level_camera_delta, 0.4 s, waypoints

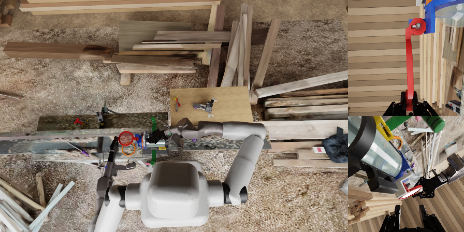R -148 1053 225, -78 62 -4, -30 -44 -85, 34. L -350 1106 234, 15 0 99, 0 100 0, 10. Camera 1349, -1 95 32, 100 1 0

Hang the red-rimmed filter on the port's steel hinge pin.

R500500500500500500501 L506550500502501450490
